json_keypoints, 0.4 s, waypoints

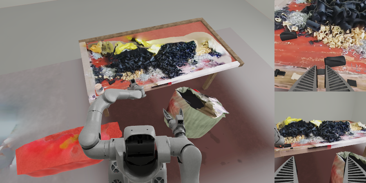R 349 -272 235, 93 -1 -36, -1 -100 0, 119. L 695 45 50, 63 25 -73, 37 -93 0, 19. Camera -194 24 1320, 55 -3 -83, -4 -100 1
{"right": {"points": [237.3, -271.7, 277.9, 349.9, -203.2, 235.0, 349.1, -341.8, 235.4]}, "left": {"points": [619.1, 14.7, 137.7, 702.1, 26.4, 49.5, 687.7, 62.9, 49.6]}}

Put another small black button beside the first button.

{"right": {"points": [237.3, -271.7, 277.9, 349.9, -203.2, 235.0, 349.1, -341.7, 235.4]}, "left": {"points": [613.7, -14.8, 131.2, 696.0, -2.9, 43.6, 686.9, 24.4, 43.5]}}
